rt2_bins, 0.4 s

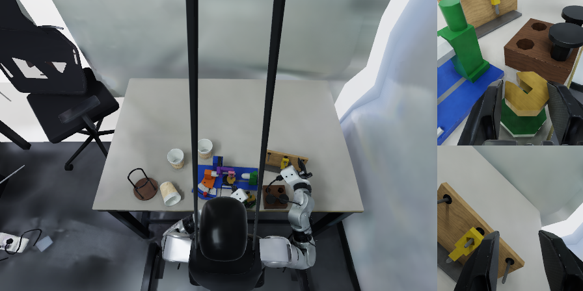R 331 -260 194, 98 2 -18, 14 -71 69, 31. L 236 -102 61, 48 -79 -38, -85 -52 0, 36. Camera -117 3 1061, 51 3 -86, 3 -100 -2

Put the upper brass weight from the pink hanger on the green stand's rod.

0 128 128 128 128 128 128 157 129 127 122 128 128 128 182
